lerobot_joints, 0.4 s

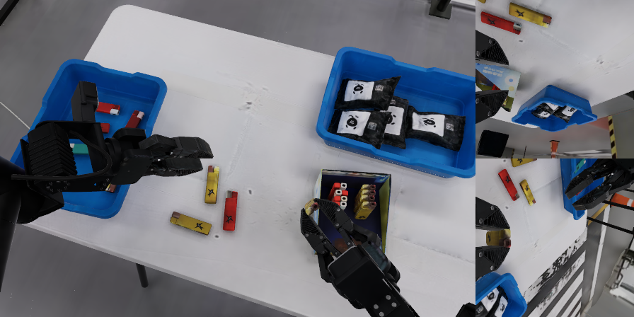R joints -24 -45 63 -133 -25 40 -19, 393 41 185, 67 60 -43, 74 -55 37, 23. L joints 0 32 17 -89 134 66 47, 436 252 163, 50 -66 -56, 36 -43 83, 34. Camera 126 82 874, 42 14 -90, 31 -95 0
{"right_j1.pos": -24.5, "right_j2.pos": -45.3, "right_j3.pos": 63.2, "right_j4.pos": -132.8, "right_j5.pos": -25.1, "right_j6.pos": 39.9, "right_j7.pos": -19.3, "right_grip.pos": 21, "left_j1.pos": -0.2, "left_j2.pos": 32.0, "left_j3.pos": 17.3, "left_j4.pos": -88.9, "left_j5.pos": 134.2, "left_j6.pos": 66.5, "left_j7.pos": 46.7, "left_grip.pos": 32}

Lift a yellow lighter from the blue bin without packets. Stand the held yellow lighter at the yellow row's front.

{"right_j1.pos": -13.7, "right_j2.pos": -39.9, "right_j3.pos": 48.8, "right_j4.pos": -133.2, "right_j5.pos": -40.9, "right_j6.pos": 48.2, "right_j7.pos": -32.9, "right_grip.pos": 11, "left_j1.pos": 9.6, "left_j2.pos": 30.3, "left_j3.pos": 28.8, "left_j4.pos": -104.1, "left_j5.pos": 77.9, "left_j6.pos": 63.9, "left_j7.pos": 1.7, "left_grip.pos": 31}
